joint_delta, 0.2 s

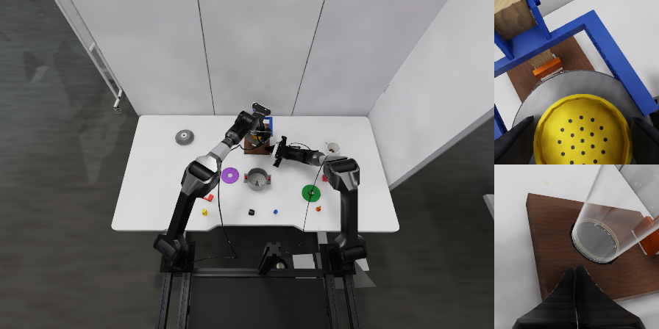R joints 14 138 -77 -69 -43 9, 481 -45 27, 44 79 -43, 88 -28 38, 0. L joints -34 133 -125 4 55 -3, 502 2 142, 44 -23 -87, -51 -86 -3, 72. Camera -151 46 1043, 47 0 -88, 2 -100 1

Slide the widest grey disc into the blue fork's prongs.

R503526497502528495500 L500500500500500500459
